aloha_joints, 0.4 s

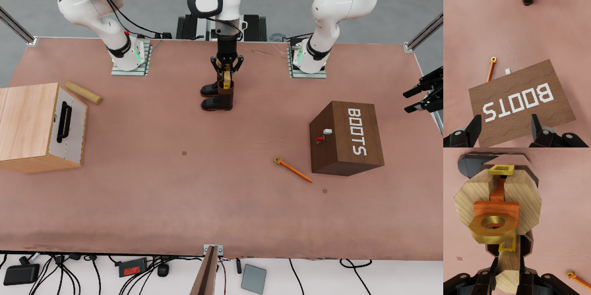R joints 31 17 44 -113 -46 125 -85, 271 46 231, 42 2 -91, -8 100 -1, 28. L joints 9 -7 11 -110 -22 97 138, 501 601 414, 4 -40 -92, -90 38 -20, 65. Camera 836 32 936, -32 -1 -95, -2 100 0
[0.159, -0.129, 0.185, -1.925, -0.377, 1.693, 2.400, 0.74, 0.545, 0.305, 0.768, -1.978, -0.803, 2.186, -1.476, 0.32]

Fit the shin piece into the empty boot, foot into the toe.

[0.159, -0.129, 0.185, -1.925, -0.377, 1.693, 2.400, 0.73, 0.537, 0.284, 0.765, -2.003, -0.777, 2.170, -1.493, 0.00]
